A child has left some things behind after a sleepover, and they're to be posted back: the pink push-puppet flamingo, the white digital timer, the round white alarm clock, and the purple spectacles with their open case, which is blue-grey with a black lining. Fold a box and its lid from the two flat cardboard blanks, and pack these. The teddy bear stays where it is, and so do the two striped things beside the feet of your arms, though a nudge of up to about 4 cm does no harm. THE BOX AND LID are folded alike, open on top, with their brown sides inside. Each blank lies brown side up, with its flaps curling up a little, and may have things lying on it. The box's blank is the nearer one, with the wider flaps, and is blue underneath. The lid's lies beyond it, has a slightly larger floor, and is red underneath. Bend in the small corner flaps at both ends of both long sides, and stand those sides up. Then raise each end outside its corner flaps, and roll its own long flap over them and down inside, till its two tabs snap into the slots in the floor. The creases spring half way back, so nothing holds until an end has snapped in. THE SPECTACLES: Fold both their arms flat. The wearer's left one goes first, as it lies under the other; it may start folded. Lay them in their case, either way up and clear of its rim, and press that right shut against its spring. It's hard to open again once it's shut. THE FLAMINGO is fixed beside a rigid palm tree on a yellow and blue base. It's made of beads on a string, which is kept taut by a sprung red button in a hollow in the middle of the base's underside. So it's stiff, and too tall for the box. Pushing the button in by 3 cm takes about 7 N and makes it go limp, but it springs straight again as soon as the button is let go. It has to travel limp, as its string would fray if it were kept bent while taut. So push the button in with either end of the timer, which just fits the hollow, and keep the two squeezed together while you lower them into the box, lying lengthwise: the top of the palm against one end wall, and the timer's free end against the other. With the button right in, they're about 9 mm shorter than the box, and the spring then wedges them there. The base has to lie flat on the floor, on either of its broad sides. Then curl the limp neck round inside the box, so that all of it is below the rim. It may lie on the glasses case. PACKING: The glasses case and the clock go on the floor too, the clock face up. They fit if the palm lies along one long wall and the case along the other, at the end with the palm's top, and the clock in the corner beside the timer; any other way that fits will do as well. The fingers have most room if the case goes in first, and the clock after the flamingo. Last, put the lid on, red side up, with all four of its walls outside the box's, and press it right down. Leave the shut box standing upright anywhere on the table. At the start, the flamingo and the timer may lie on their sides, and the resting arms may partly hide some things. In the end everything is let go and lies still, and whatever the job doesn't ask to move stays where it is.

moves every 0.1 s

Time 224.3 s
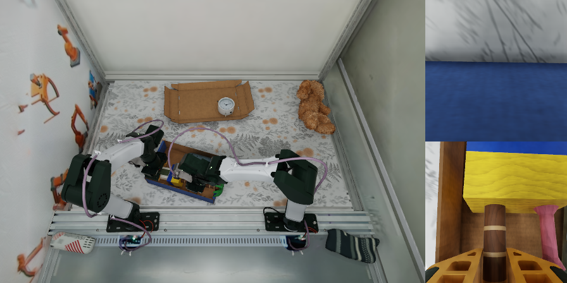C560 R474728334457589517529496596016 L441737347514599494534501594049

R461477509505498512490 L510505487494502493490
R455476510505498514490 L511505487493502492490
R451476511506498516490 L512504486493502491490
R448475511506497518490 L513504486493501491490
R452474510506498519490 L513504486493501491490
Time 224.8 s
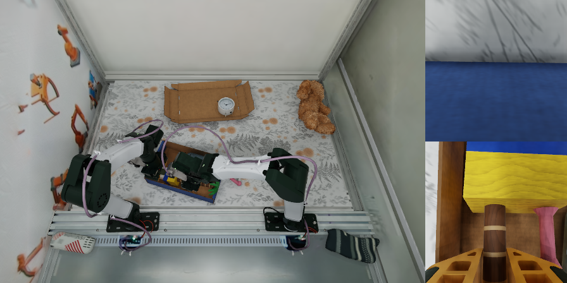C560 R470728335460590516529496596016 L441737347514599494534501594049

R452472510506498520490 L514504485492502490490
R451470510507497520490 L515504485492502490490
R449470511507497521490 L515504485492502490490
R451469510507497521490 L515504485492501490490
R452468510507497521490 L516504484492502489490
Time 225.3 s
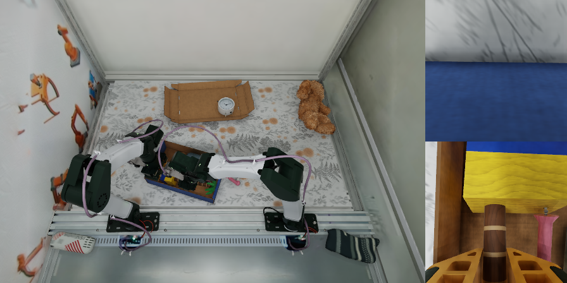C560 R467729336460590516529496596016 L441737347514599494534501594049

R450467510507497522490 L516504484492502489490
R448466511507497523490 L517504484492502489490
R445466511507497524490 L518504483491502489490
R445466511507497524490 L518504483491502488490
R445466511507497524490 L518504483491502488490
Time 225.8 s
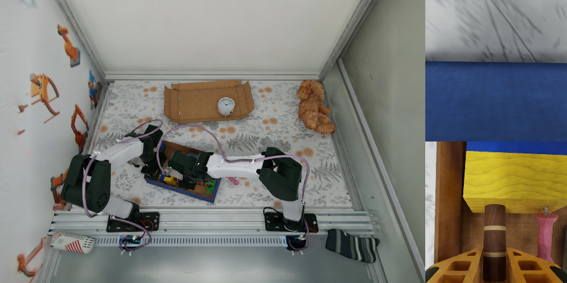C560 R467729336461591516528495596016 L441737347514599494533501594049

R445466511508497525490 L519504483491502488490
R446466510507497525490 L519504483491503488490
R446466510507497525490 L520504483491503488490
R446466510507497525490 L520504482491503488490
R447466510507497525490 L520504483491503488490
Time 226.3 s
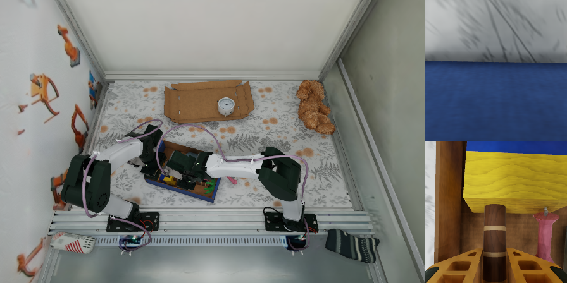C560 R467729337461591516528495596016 L441737347515599494533501594049

R447466510508497525490 L520504482491503488490
R447466510508497525490 L520504482491503488490
R447466510507497525490 L520504482491503488490
R447466510507497525490 L520504482491503488490
R447466510508497525490 L520504483491503488490
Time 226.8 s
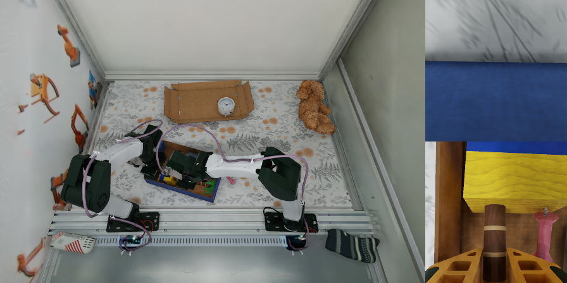C560 R467729337461591516528495596016 L441737347515599494533501594049

R447466510507497525490 L520504482491503488490
R447466510507497525490 L520504483491503488490
R447466510508497525490 L520504483491503488490
R447466510508497525490 L520504483491503488490
R447466510507497525490 L520504482491503488490
R447466510507497525490 L520504482491503488490
R446465511507497527490 L522500485493503488490
R446464512507497528490 L524496487494503487490
R446464513507497529490 L526492489495503486490
R446463513507496530490 L528489491496503486490
R446463514506496530490 L528487492497503485490
R444463514507496531490 L526488492497503486490
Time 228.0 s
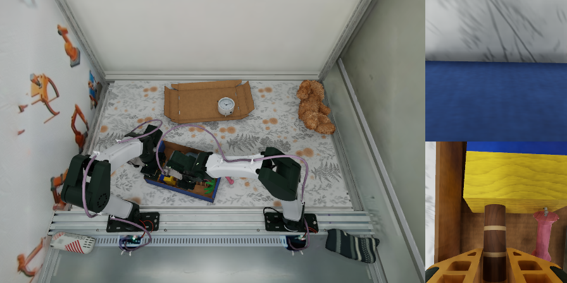C560 R467729337461591516528496596016 L440736347514599494532501595049

R442463514507496532490 L524488493497503487490
R440464514508496533490 L523488494498503488490
R439464515508496534490 L521489495498503488490
R438464516508496534490 L520489496498503488490
R438463516508496534490 L520489496498504488490
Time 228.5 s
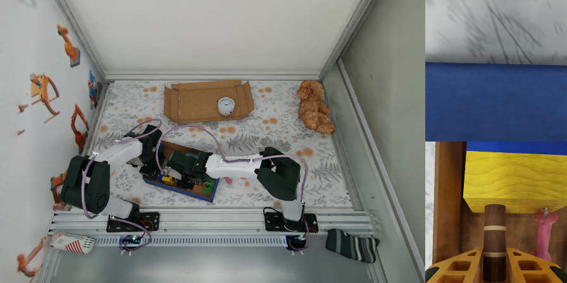C560 R465729337458589516528496596016 L438736347511599495531501595049

R440462515508496533490 L523489496498504487490
R442461514508496532490 L526489495497504486490
R444460513508496532490 L527489495497505485490
R445460513508496531490 L528489495497505485490
R445460514508496531490 L528489495497505484490
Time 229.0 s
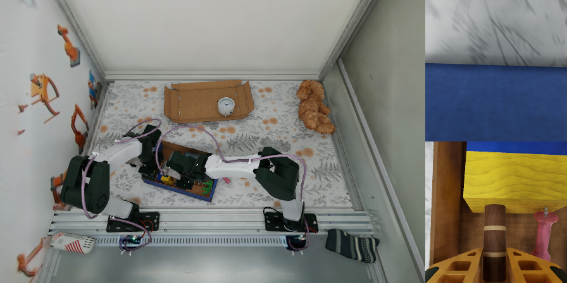C560 R464730337457589516528496596016 L437736347508600496531502595049

R445460514508497531490 L529489494497505484490
R445459514508497531490 L529489495497505484490
R446460514508497531490 L529489495497505484490
R446459514508497531490 L529489494497505484490
R443459516509495533490 L530488495497504484490
R440458517511494535490 L531488496497503483490
R440458516511494535490 L531488495497503483490
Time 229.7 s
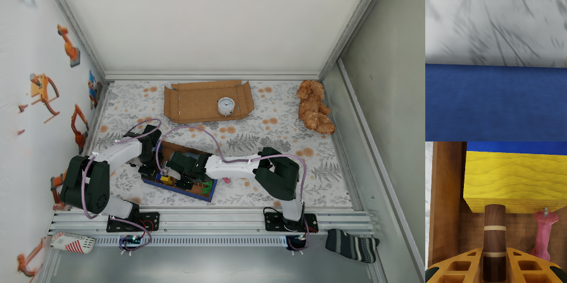C560 R463730337455588517528496596016 L437736347507600496530502595049

R441457515511494534490 L532488495497504482490
R442456515510494533490 L534488495496504481490
R443455515510494532490 L534488494496504481490
R443455514510494532490 L534488494496504481490
R443455514510494532490 L535488494496504481490
R443455514510495532490 L535488494496505481490
R443455515510495532490 L534488494496505481490
R444455515510495532490 L535488494496505481490
R444455515510495532490 L535488494496505481490
R444455515510495532490 L535488494496505481490
R444455515510495532490 L535488494496505481490
R444455515510495532490 L534488494496505481490
R500500500500500500490 L500500500500500500490
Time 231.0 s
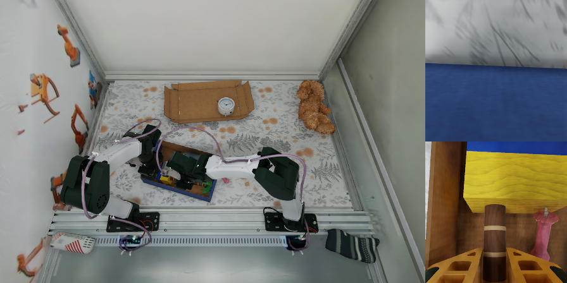C560 R463731338454587517528496596016 L436736348506600496530502595049

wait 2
R498499501 L505499499
R497499501 L505499499
R497499501 L505499499
R497499501 L505499499
R489494503501499505490 L510498498499501494490
R481489506502499509490 L515497497498502491490
R481489506502499509490 L515497497498502491490
R475485508503498512490 L519496497498502489490
R470482509504498514490 L522495496497503487490
R466479510504497516490 L524494496497503485490
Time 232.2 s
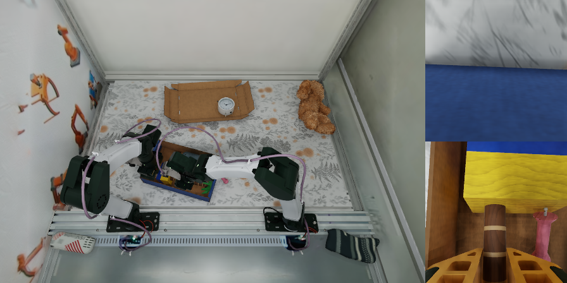C560 R463731338455588517527495596016 L435736348505600497530502595049

R466479510504497516490 L524494496497503485490
R464476511505497518490 L526493495497504484490
R462475510505497519490 L527493495497504484490
R460473511505497520490 L528493495497504483490
R458471512505497521490 L530492495497504482490
R456469512506497522490 L531491494496505481490
R453468512506496523490 L533491494496505480490
R454468512506496523490 L533491494496505480490
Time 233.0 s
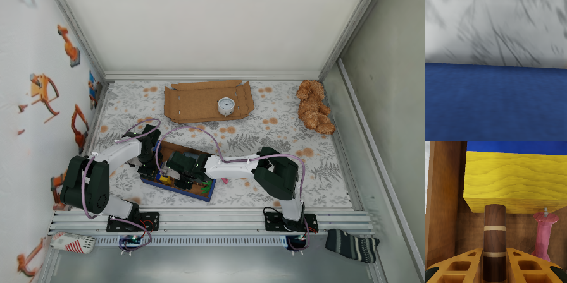C560 R462731338455588517527495596016 L436736348506600496529502596049

R454468513506496523490 L533491494496505480490
R454468512506496523490 L533491494496505480490
R454468511506496523490 L533491494496506481490
R454468511506496523490 L533491494497506481490
R454468512506496523490 L533491494497506481490
R454468512506496523490 L533491494497506481490
R454468512506496523490 L533491494497506481490
R453469511507496526490 L530492494497505483490
R452469510508496528490 L527492495497505484490
R452470510508496530490 L528492495498506486490
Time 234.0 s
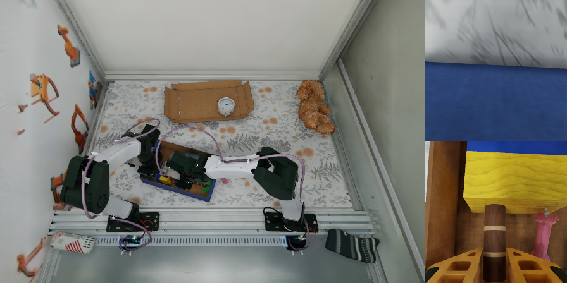C560 R462731338454587517527495596016 L435736348506600496529502596049

R453470511508496531490 L529493495498506488490
R454469512509497532490 L530493495499506489490
R455468511509496532490 L531493495499506489490
R457466511509497531490 L533494494499506488490
R458463511509497531490 L534494495499506488490
